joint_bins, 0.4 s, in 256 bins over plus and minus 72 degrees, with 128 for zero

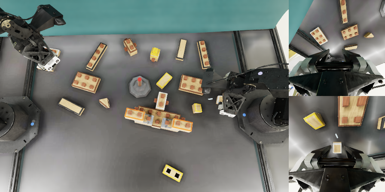R joints -25 -19 67 0 43 -7, 67 -320 18, 0 0 -100, 95 -30 0, 52. L joints 47 -19 37 1 70 -2, 182 297 146, 2 -1 -100, -65 -76 -1, 50. Camera -120 -7 704, 29 -2 -96, -3 -100 1

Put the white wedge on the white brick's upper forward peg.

128 128 128 128 128 129 0 128 128 128 128 128 128 210
